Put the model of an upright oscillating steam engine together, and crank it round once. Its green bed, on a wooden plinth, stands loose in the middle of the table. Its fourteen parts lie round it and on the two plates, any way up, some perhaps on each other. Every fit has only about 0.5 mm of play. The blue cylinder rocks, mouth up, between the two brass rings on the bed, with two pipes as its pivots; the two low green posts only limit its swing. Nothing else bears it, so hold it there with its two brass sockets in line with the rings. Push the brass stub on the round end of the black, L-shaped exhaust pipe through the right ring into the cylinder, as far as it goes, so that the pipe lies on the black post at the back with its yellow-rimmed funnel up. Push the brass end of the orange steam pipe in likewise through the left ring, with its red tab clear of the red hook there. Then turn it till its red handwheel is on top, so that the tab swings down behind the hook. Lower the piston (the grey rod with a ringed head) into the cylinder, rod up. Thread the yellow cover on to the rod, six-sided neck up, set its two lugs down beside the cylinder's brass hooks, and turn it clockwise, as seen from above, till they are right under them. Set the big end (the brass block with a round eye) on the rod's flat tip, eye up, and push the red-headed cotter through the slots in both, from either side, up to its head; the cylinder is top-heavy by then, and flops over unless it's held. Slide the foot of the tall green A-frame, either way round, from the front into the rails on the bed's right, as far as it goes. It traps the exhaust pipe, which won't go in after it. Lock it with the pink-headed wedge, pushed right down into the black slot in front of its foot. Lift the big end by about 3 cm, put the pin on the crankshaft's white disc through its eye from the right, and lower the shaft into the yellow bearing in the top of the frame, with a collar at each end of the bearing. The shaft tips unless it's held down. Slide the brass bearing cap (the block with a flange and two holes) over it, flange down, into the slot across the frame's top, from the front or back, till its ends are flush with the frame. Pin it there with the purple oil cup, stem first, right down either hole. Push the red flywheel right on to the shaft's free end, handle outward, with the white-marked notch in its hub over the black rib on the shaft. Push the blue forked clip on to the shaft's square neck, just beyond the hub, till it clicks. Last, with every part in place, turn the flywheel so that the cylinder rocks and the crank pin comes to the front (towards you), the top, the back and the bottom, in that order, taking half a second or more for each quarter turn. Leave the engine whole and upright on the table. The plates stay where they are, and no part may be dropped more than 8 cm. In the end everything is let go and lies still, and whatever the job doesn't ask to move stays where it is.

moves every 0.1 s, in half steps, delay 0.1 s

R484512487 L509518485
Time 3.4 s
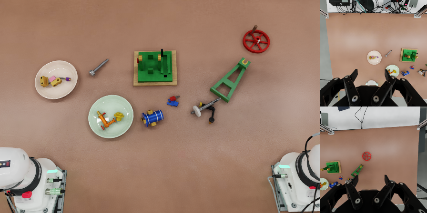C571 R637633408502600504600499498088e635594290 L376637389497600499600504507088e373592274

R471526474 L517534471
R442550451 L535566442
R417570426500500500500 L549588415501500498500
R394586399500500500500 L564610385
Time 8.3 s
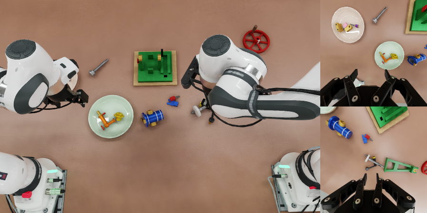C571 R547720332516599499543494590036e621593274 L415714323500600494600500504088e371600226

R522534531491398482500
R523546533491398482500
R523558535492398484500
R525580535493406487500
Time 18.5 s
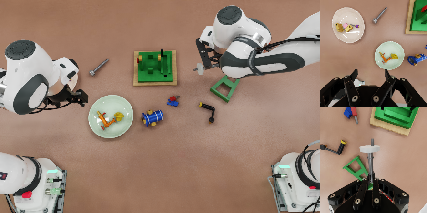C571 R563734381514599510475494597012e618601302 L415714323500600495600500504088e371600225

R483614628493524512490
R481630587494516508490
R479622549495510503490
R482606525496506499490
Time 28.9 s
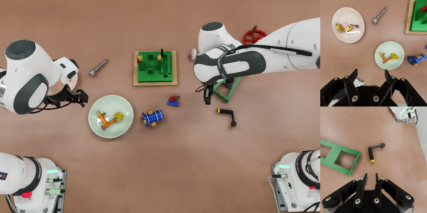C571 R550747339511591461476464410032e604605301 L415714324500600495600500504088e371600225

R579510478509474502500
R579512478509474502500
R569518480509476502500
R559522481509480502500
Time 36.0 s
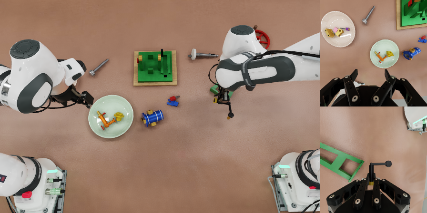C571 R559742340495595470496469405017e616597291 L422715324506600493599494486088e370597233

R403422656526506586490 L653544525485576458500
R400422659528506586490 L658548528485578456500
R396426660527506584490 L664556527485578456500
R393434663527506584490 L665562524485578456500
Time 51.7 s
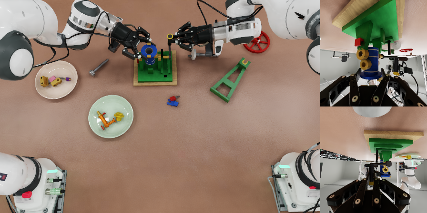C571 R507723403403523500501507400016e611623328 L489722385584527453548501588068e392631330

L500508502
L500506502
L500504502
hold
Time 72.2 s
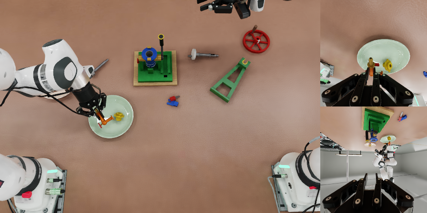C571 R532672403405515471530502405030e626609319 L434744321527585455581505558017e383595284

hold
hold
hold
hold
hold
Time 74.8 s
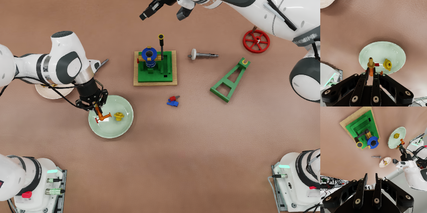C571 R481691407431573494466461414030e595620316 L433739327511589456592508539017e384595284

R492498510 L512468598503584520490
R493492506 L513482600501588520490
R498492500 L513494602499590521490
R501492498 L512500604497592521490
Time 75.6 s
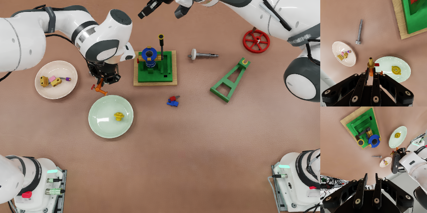C571 R479692409432573494466461414030e594623318 L435729356460590484585530456017e394600294

R505500497 L518510605499590527490
R505500497 L522514604499590527490
R505500495 L532522603499590527490
R503500495 L543530605501590527490
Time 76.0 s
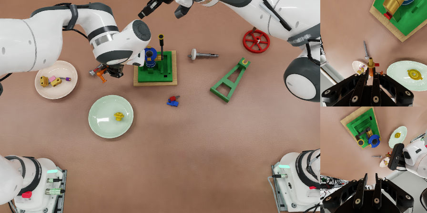C571 R479692409432573494466461414030e594623317 L439727370448584512551542425017e399603297

R503500495 L553540594500582525490
R503500495 L560548584500572523490
R503500495 L561544561497550519490
R503500495 L559538545494532516490
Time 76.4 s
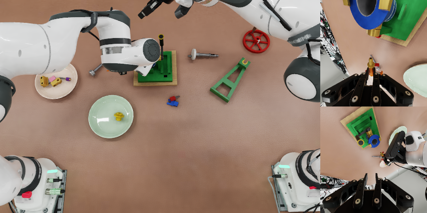C571 R479692409432573494466461414030e594622317 L447730382450578538514550415017e403606299

R503500497 L554530534493516512490
L551524530492510510490
L527520526494504510490
L508518523495502512490
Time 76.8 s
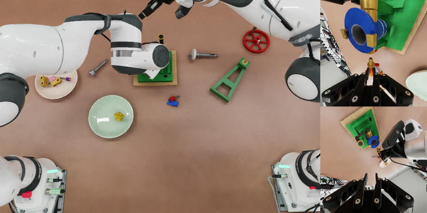C571 R480692408432573494466461414030e594622317 L457732384453577542505550414017e407610301

L494520518493502512490
L488518517493502512490
L485518516493502512490
L485518516492500510490
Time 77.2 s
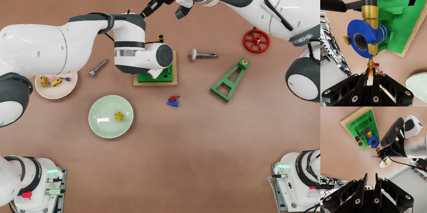C571 R480692408432573493466461414030e595622317 L459732385452577543504550414017e409611302

L489518515494500508490
L493516512495500505490
L496510507
L499502502
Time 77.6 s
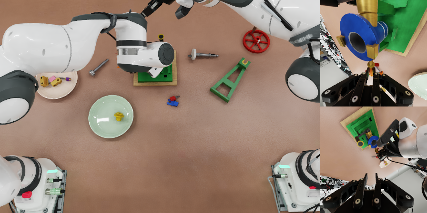C571 R480692408432573493466461414030e595622317 L457734387449576541502548412017e410613304

L500496498
L499492496
L499494496
L499494494
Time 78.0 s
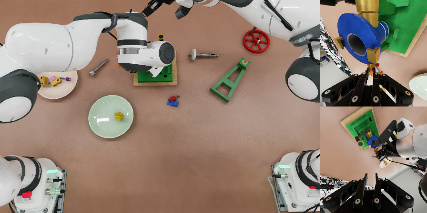C571 R480692408432573494466461414030e595622317 L458735388449576540502548412017e410614305

L499494494
L497494495
L497494495
L497494495
L497494495
L497496495
L497498495
L496500493
L499500494
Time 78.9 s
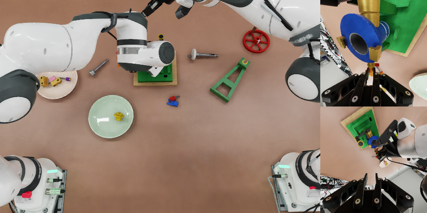C571 R480692408432573494466461414030e595622317 L457734388449576541501548412017e410614305

L499500496
hold
hold
hold
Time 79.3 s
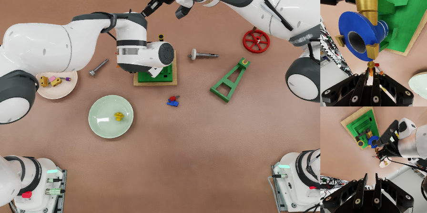C571 R480692409432573494466461414030e595622317 L457734387449576541501548412017e410613304

L504502499
L508500498
L510500499
L512500499
L513500501
L513500501
L511500503
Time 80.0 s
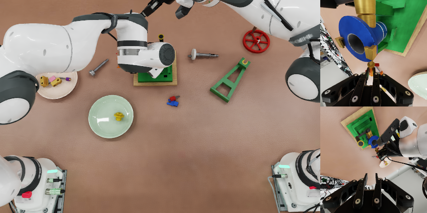C571 R480692409432573494466461414030e595622317 L458734386449576541501548412017e410613304

L511500503
L511500503
L511500503
L516502504
L519502503
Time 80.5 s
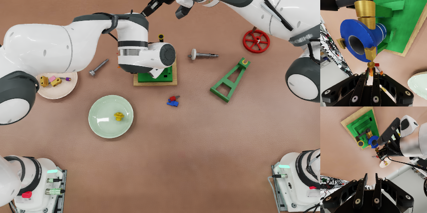C571 R480692409432573494466461414030e595622317 L459733386450576541500548412017e410613304

L517504504
L516506504
L512508505
L510510506
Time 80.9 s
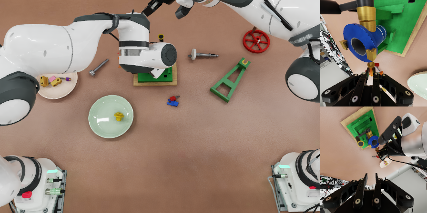C571 R480692409432573494466461414030e595622317 L460733386450576542500548412017e411614304

L510510506
L510510506
L510510506
L509512504
L511512503
L511510501
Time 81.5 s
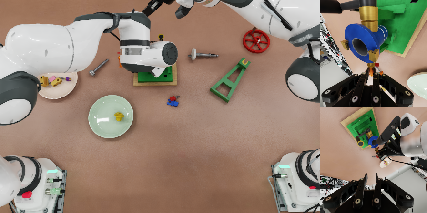C571 R480692409432573494466461414030e595622317 L460733387449576541501548412017e411614304

L506506500
hold
hold
hold
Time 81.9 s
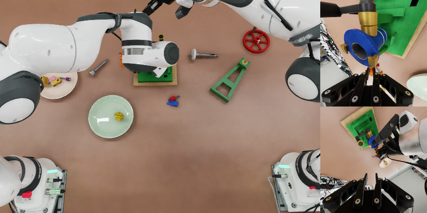C571 R480692409432573494466461414030e595622317 L461734387449576540502548412017e412615305

L506502500
L513502501
L519502501
L523502500
L515502500
L513500501
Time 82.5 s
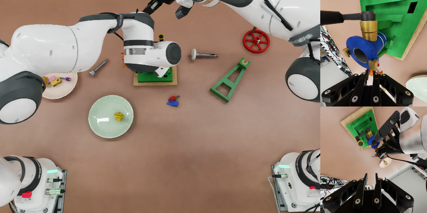C571 R480692409432573494466461414030e595622317 L463734387450576541502548412017e413616305

L516500500
L521500501
L525500502
L525502502
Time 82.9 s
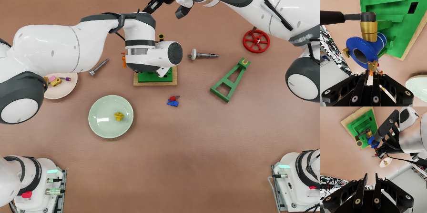C571 R480692409432573494466461414030e595622317 L464734387449576540502548412017e414617305

L519500501
L511500501
L506500500
L506500500
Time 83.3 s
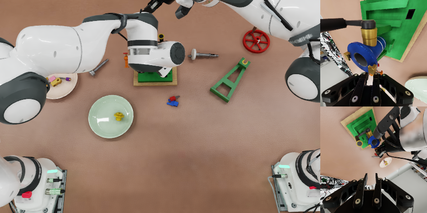C571 R480692409432573494466461414030e594622317 L466734387449576540502548412017e414618306

L506500500
L506500500
L506500500
L506500500
L506500500
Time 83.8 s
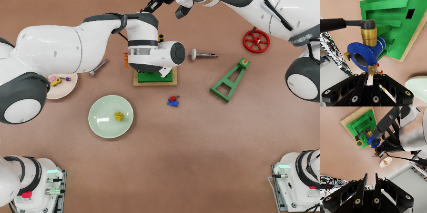C571 R480692409432573494466461414030e594622317 L466734387449576540502548412017e415618306

L506500500
L506500500
L506500500
L504500501512502499490
L502500501525500500490
L502500500537500501490
L502500501548500502490
L502500501552502501490
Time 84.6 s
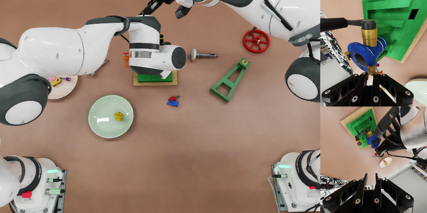C571 R480692409432573494466461414030e594622317 L466734387447572545503555416017e416618305

L500500502551504499490
L500500502551504499490
L500500502551504499490
L500500502551504499490
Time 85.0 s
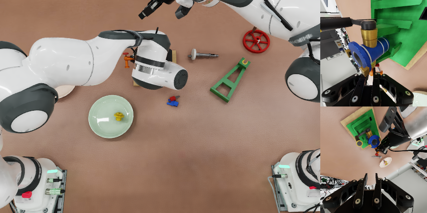C571 R480692409432573494466461414030e594622317 L466734387446559560503572431017e420619302

L500500502551506499490
L500500502549506500490
L500500502549506500490
L500500502549506500490
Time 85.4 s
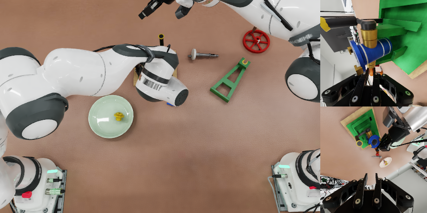C571 R480692409432573494466461414030e594622317 L466734386445544571503586449017e425622299

L500500502551506499490
L500500502552506501490
L500500502552506501490
L500500502550506502490
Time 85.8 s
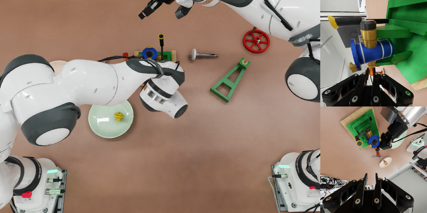C571 R480692409432573494466461414030e594622317 L466734386444527579502595469017e431628297

L500500502550506502490
L500500502548506502490
L500500502544506501490
L500500502533506502490
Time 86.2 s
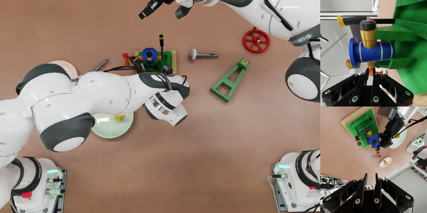C571 R480692409432573494466461414030e594622317 L466734386443508582501600491017e437636295

L500500502521506501490
L500500502512508499490
L501500504508508498490
L501500504506508499490
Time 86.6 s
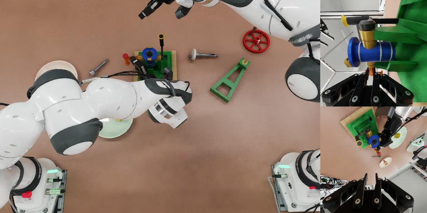C571 R480692409432573494466461414030e594622317 L466734386443500582500600500017e440641295

L501500504506508499490
L501500504504508501490
L500498502504508501490
L500498502502506501490
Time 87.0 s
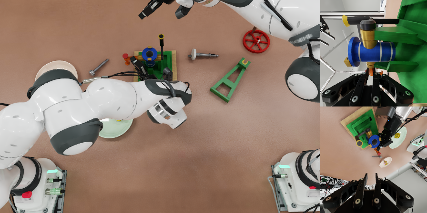C571 R480692409432573494466461414030e594622317 L466734386444499583501600502017e440641295

hold
hold
hold
hold
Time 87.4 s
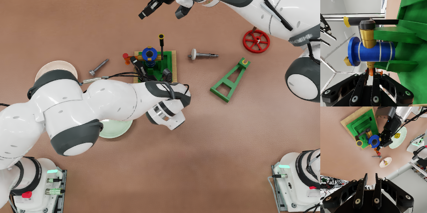C571 R480692409432573494466461414030e594622317 L466734387446498584500600503017e440641294

hold
L500500500498500499514
L500500500498500499514
L500500500498500499514
L496494501500500500508
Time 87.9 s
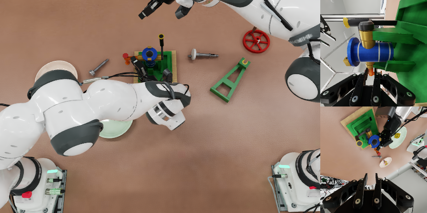C571 R480692409432573494466461414030e594622317 L467735386446499584501600502027e440641294

L493488504
L491486506
L491486506
L491486506
L493486504
L494488501
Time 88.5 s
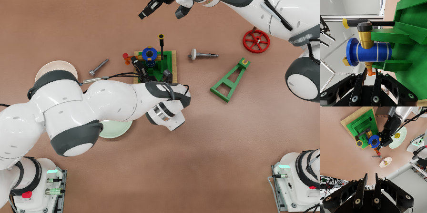C571 R480692409432573494466461414030e594622317 L467735386447499585501600502031e440641294

L496492501
L496496499
hold
L497502497
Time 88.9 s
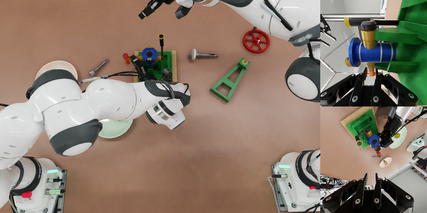C571 R480692409432573494466461414030e594622317 L466734387446499584501600503031e440640294

L499502496
L508502482
L518504466
L528498431500498500500
L535492402502496500500
L491466374508484492500
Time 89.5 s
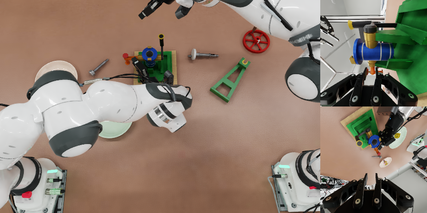C571 R480692409432573494466461414030e594622317 L469733383447498585501600503031e440640293

L444446359515472484500
L398426359521460478500
L373414367526454473500
L360410381532444465500
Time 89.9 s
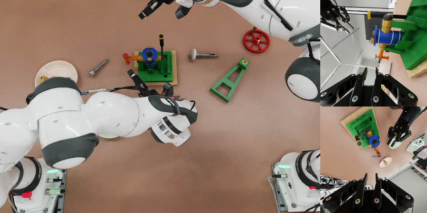C571 R480692409432573494466461414030e594622317 L463724364437492578506599515031e440635287

L357412390537436460500
L363422409540430455500
L374432427544428454500
L386448450545426451500
